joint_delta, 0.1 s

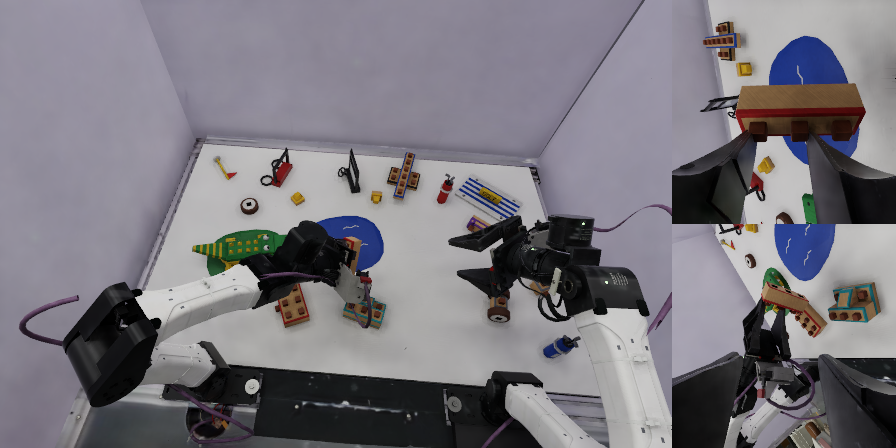R joints 2 53 61 -55 -29 65, 221 -186 278, 57 50 -65, -53 -37 -76, 63. L joints -45 74 40 1 8 70, 280 47 154, 50 -67 -55, -64 14 -75, 45. Camera -135 50 882, 56 2 -83, 7 -100 3

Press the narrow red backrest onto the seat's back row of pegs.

R500474468531563457501 L493491558331433404455
